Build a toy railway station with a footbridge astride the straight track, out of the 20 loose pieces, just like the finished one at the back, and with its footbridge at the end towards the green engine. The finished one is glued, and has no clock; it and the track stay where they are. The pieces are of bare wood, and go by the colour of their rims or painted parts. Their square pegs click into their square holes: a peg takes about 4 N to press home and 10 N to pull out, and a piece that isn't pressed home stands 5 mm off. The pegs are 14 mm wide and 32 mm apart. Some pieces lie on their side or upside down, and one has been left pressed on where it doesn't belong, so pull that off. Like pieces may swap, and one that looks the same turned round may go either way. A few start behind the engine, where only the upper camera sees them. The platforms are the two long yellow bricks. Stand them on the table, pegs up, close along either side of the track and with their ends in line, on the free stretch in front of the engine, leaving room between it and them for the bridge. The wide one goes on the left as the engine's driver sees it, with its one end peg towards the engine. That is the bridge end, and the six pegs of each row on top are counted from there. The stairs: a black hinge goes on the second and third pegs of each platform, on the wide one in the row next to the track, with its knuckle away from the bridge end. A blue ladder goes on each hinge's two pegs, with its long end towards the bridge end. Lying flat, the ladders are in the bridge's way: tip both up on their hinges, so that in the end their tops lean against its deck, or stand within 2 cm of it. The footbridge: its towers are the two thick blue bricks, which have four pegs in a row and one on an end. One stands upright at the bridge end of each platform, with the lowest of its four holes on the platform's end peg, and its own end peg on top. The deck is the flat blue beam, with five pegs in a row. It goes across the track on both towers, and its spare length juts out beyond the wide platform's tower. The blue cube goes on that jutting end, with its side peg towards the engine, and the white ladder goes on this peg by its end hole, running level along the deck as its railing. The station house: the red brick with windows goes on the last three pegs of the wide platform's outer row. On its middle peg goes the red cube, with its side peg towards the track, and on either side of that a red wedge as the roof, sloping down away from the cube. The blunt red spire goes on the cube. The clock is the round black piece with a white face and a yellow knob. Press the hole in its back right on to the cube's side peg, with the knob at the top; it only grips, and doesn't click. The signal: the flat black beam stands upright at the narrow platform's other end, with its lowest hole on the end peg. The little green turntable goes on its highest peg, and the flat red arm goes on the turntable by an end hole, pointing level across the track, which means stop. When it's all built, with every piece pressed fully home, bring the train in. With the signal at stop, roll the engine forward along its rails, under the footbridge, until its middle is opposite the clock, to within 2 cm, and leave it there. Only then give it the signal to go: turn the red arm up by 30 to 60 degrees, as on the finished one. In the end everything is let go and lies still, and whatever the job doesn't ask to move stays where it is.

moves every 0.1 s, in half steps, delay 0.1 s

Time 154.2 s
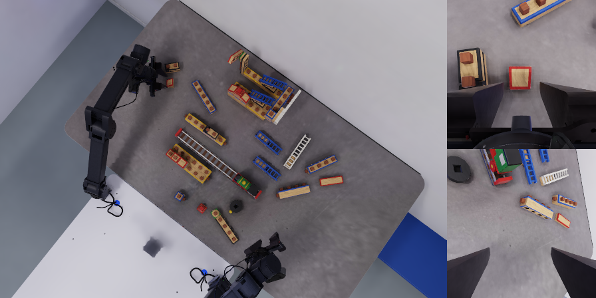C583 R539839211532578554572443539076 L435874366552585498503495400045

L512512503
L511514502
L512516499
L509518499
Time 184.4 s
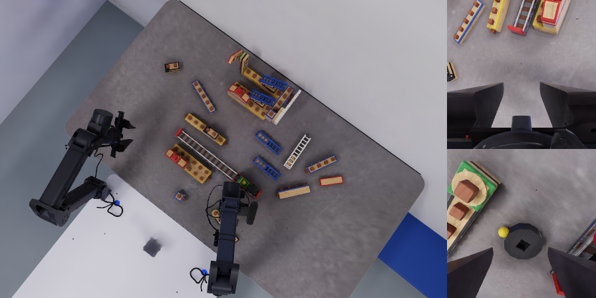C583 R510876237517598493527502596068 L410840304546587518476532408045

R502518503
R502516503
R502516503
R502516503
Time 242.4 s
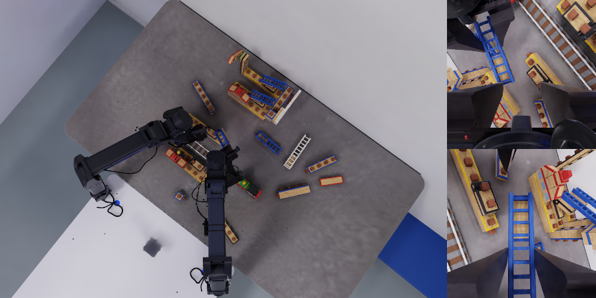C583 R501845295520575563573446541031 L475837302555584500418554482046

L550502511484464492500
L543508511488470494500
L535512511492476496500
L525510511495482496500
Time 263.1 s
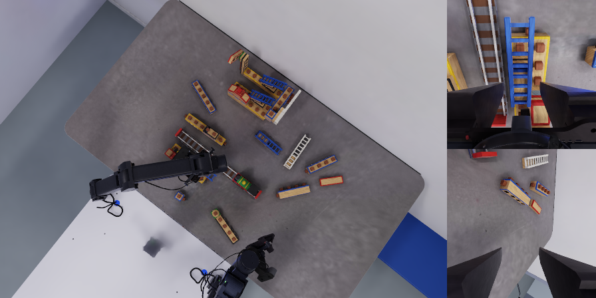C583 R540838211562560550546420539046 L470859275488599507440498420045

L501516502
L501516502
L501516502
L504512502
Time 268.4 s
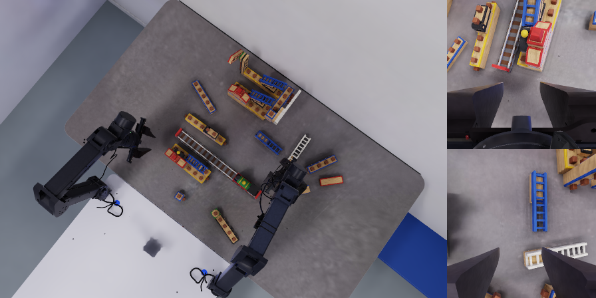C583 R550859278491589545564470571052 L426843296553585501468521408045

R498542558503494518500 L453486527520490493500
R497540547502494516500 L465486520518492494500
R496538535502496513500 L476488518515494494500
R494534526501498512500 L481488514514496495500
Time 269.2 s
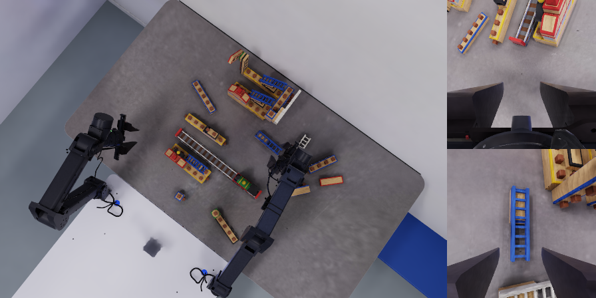C583 R551867294480585549563473572052 L413842303554582519478535409045

R493516497 L491488509509498496500
R495516496 L491488509509498496500
R493512497 L493488510509498496500
R495512496 L493490507509498496500
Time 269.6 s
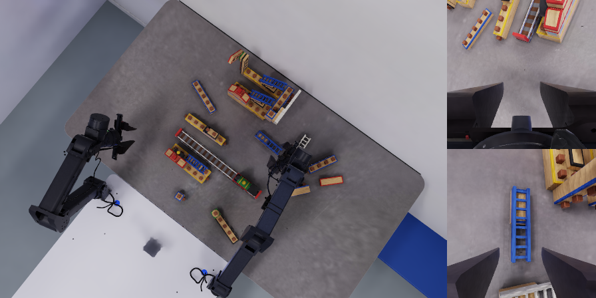C583 R551867294480585549564473572052 L411841304554581523481538410045

R496510498 L499490506508500497500
R498504501 L504490505505502496500
L505490504505502496500
L505490504505502496500
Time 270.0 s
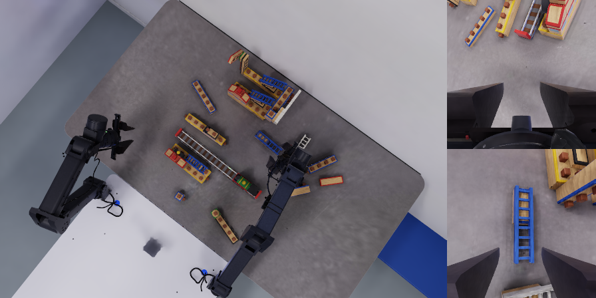C583 R550869294478585548564475573052 L410841304554581525482540410045

L505490504505502496500
L505490504505502496500
L505492504
L504494502
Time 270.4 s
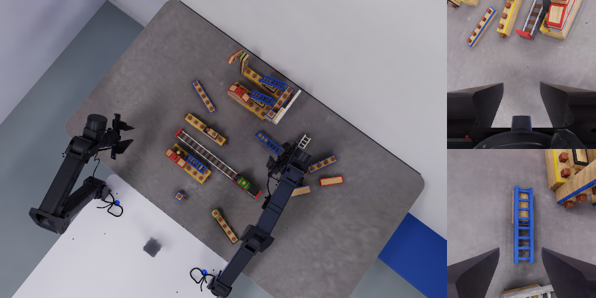C583 R550869294479585548564475573052 L410841305554580526482541411045

L503496500
hold
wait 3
R500516510
R499528518501498502500
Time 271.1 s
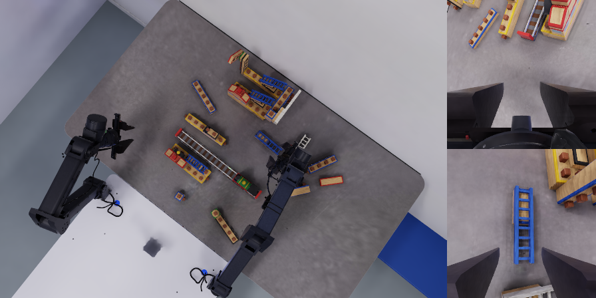C583 R550869294478585548564475573052 L410840305555579526482542411045

R498534521
R499526518
R502512513
R501510512
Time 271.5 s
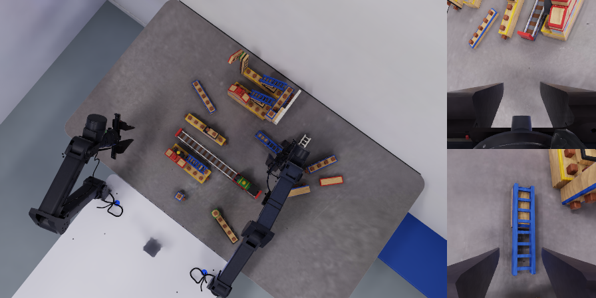C583 R550875297477585548564476573052 L410840305555579526482542411045

R501512509
R501514509
R501514509
R501514509
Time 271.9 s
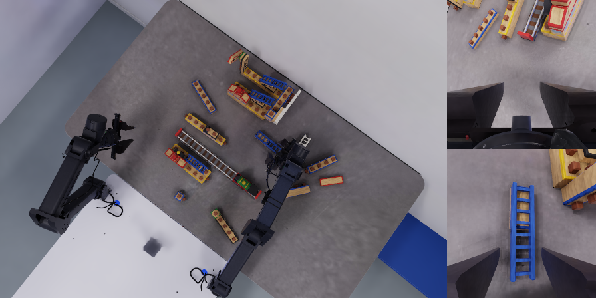C583 R550877298477585548564476573052 L410840305555579526482542411045

R501512509
R502506506502500499460
R502502503502500499460
R502498503502500499462
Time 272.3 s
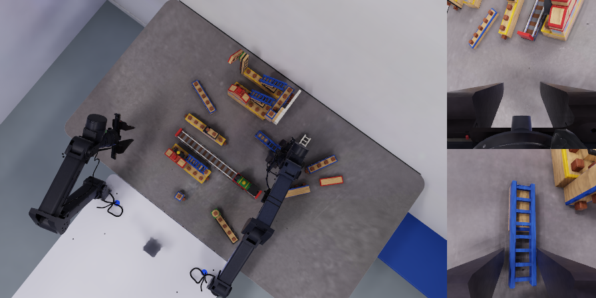C583 R550879299477585548564476573036 L410840305555579526482542411045

R501500502502500499469
R501500502502500499469
R503498500502500499469
hold
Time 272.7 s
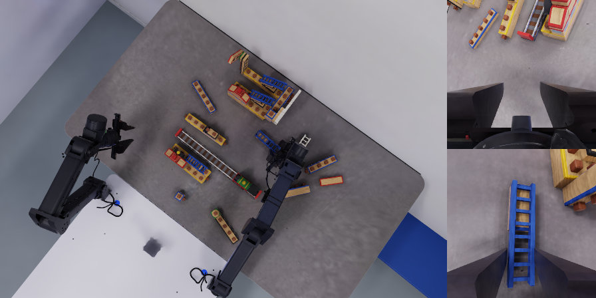C583 R550879300477584549563475573032 L410840305555579526482542411045

hold
hold
hold
R495482496500498500490
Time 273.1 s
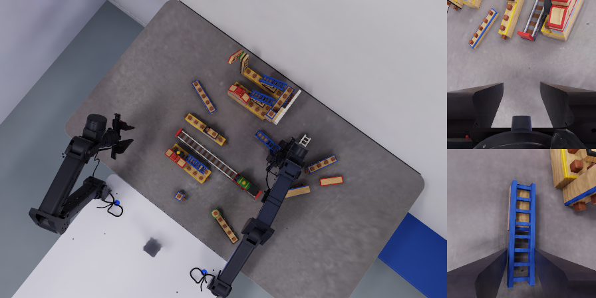C583 R550879300477584549563475573032 L410840305555579526482542411045

R489464495500494500490
R463466483498482501490
R444478474499472498490
R446494477498474501490
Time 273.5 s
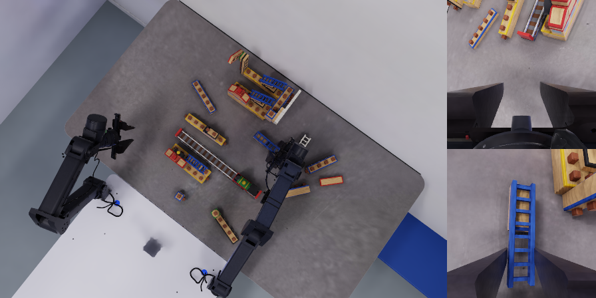C583 R547874297474585546559476577032 L410840305555579526482542411045

R457502485502476499490
R464506484503480500490
R468506486503480500490
R471502494504482499490
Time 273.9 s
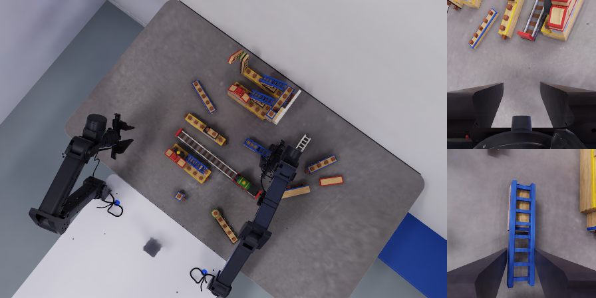C583 R539875293468585542549477584032 L410840305555579526482542411045

R479500495504488499490
R487504499503494500490
R494508502
R496512501
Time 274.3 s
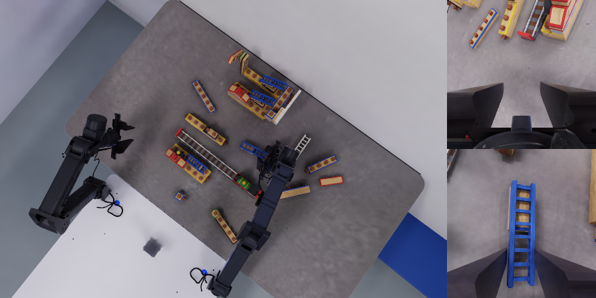C583 R536876292466585541544476587032 L410840305555579526482542411045

R496514501502496499490
R495512504
R495508504
R497506502
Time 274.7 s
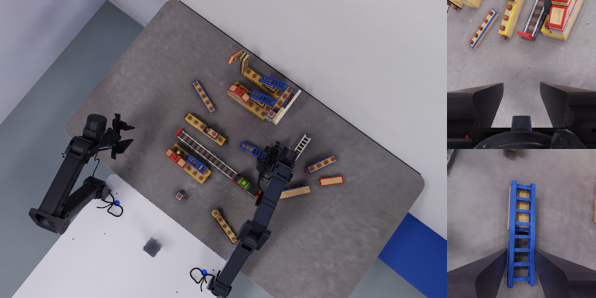C583 R535879292465585541543476587032 L410840305555579526482542411045

hold
hold
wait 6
R500502500500500500522 L503500500508514504500
R498502501500500500522 L506502501516528508500
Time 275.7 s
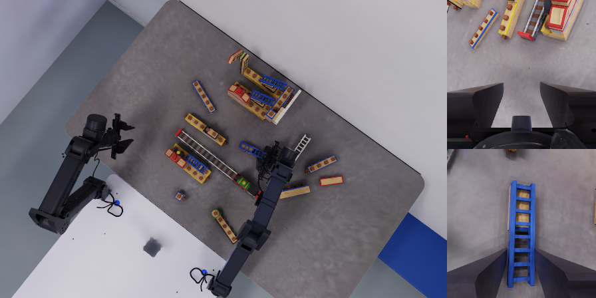C583 R535879292465584541542475587033 L410840305555579526481542411045

R502498499500500500518 L507502500520536510500
R502494496 L507504500521538512500
R506474488 L510504500521540512500
R510454480 L512504499521540512500
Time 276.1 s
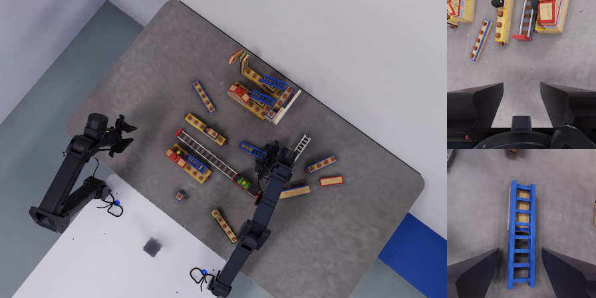C583 R535879292465584541542475587052 L411841305555580524461550423045

R511428477503502498500 L516504498517538510500
R509416481508502494500 L519502499516534508500
R505424486508502494500 L517504500512528506500
R504430485508502494500 L519504499509528506500
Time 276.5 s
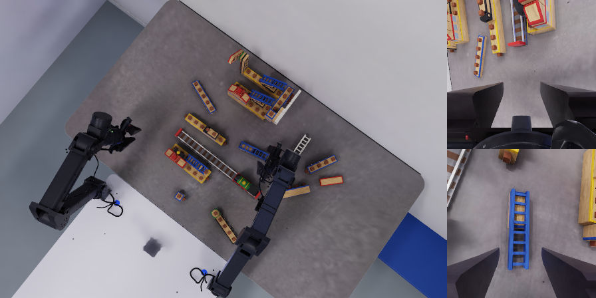C583 R536867289467584544542471586052 L413842305556581519443554439045

R503428480510502493500 L522504499509528506500
R503420480511502492500 L523504498509530506500
R506428464509506491500 L526506498509530506500
R504444445503508493500 L528506497508530504500
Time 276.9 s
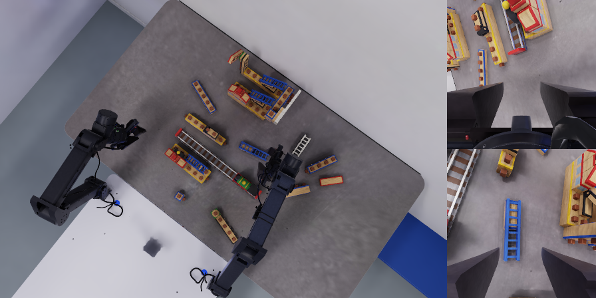C583 R536854286471582549541465584052 L417842305556582514431555453045

R509454437499510496500 L528506497508528504500
R508464433498510497500 L530504498508528504500
R508478425497512500500 L532506499508530504500
R505486422496512501500 L532506499508530504500
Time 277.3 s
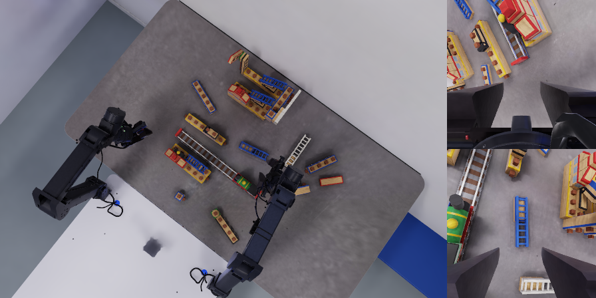C583 R536847274475583549544464582052 L423843305556583508423555468045

R508488423494514499500 L533506498508530504500
R506490424494514499500 L536506496507528503500
R507494421494514499500 L536508496507528503500
R507494421497516500500 L538508497507530503500
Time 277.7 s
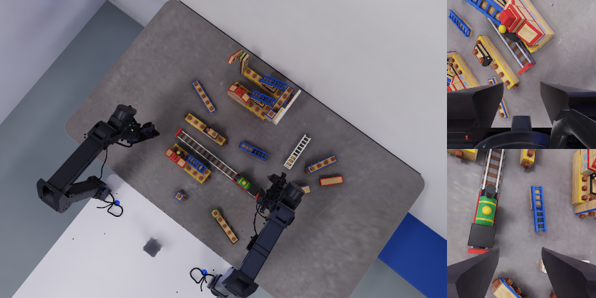C583 R537846259478585548551468580052 L429844305555584501417554485045

R507494421499516498500 L539508499508530501500
R506492424499518498500 L540508498508530501500
R506492424499518496500 L542508497507530500500
R505490422501520494500 L542508497507530500500
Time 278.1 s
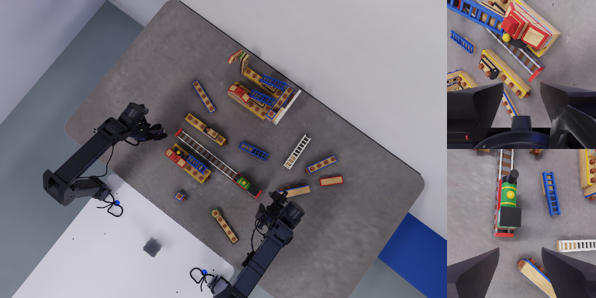C583 R537846244483586548558470576052 L436845305553584495416553503045

R507490421501520494500 L542508497507528500500
R508486423503522493500 L542508497510530500500
R506484424503522490500 L545510497510530500500
R505482429505522489500 L542510497509528499500
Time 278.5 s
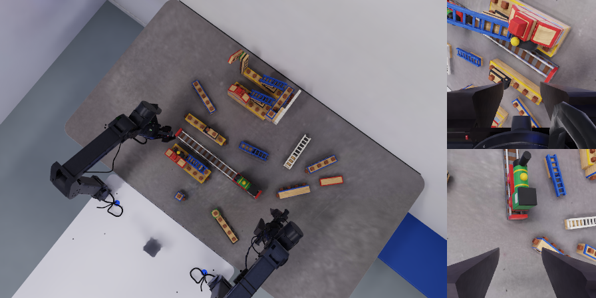C583 R538844229492586550566467568052 L445846305552585490418553521045

R505480429508524487500 L549512496510532497500
R506476426510526483500 L559512497514538495500
R504480455506518488500 L542508497509528496500
R505484466505514489500 L542508497510528497500
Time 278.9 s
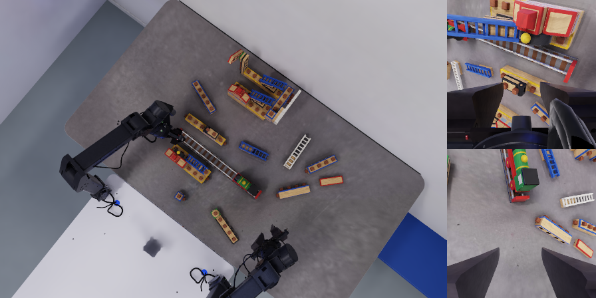C583 R538841216506584554571459557052 L454847305551585486425552540045

R503486463506514488500 L552510497512532496500
R503486470506512491500 L564516493515540494500
R502490489504506495500 L565518495517540493500
R502496499 L566514496519542491500
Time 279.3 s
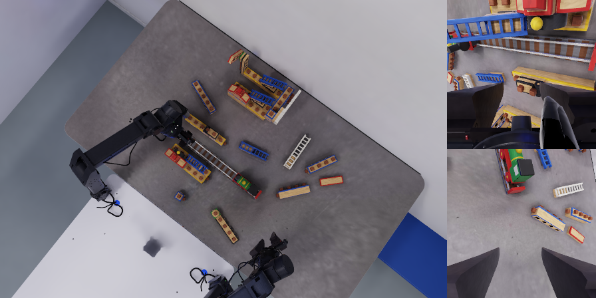C583 R539839211514582555573454551052 L464849305550585483436550559045

R502494499 L568514495519542491500
R502494499 L567518493517540490500
R502494499 L564522493516540491500
R502494499 L564524493517540490500
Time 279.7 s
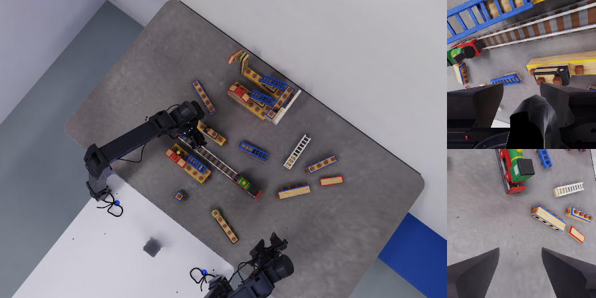C583 R539839211514582555573453551052 L478850305551584480456545578045

L564524493519540489500
L563528491519540489500
L562530494518540487500
L560532494518540487500
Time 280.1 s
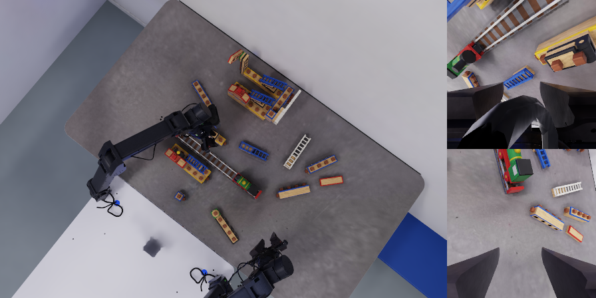C583 R539839211515582555573453550052 L491854304552583478480536591045

L560534494518538487500
L559538492521538488500
L557540490521538488500
L554542493518536487500
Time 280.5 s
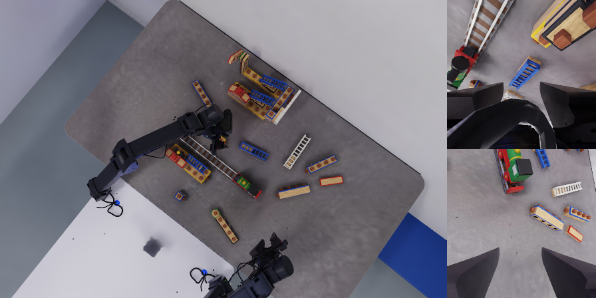C583 R539839211515582555573453550052 L502858304553582477504524597045

L545538494516532488500
L534532495511526492500
L527528493510520493500
L521528492505516494500
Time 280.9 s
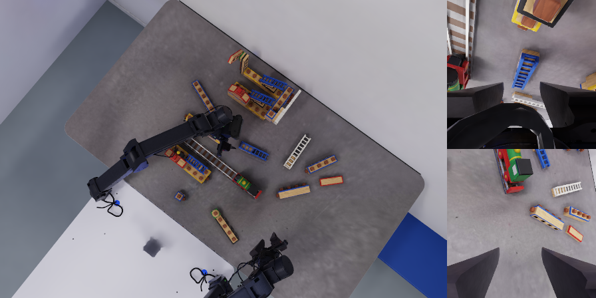C583 R539839211515582555573453550052 L511863304555580477523512597045

L519528491504514495500
L515524494502512496500
L515522494502510496500
L515522494500510497500
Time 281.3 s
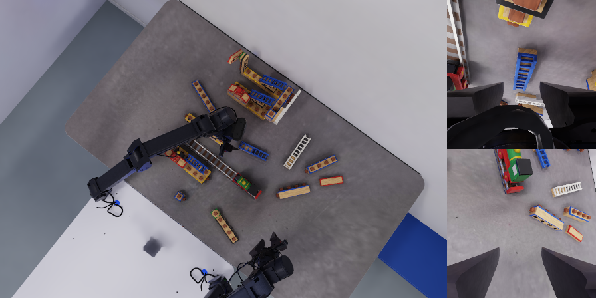C583 R539839211515582555573453550052 L514865303556580477530507595045

L514522492500510497500
L509524491500510500500
L504520492498506501500
L500516493
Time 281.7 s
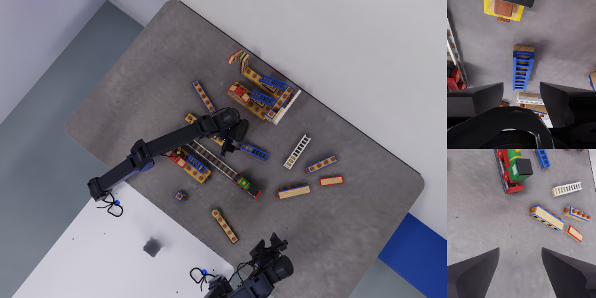C583 R539839211515582555573453550052 L517867303556579477534503594045

L500514493
L500514493
L498514494
L498516494
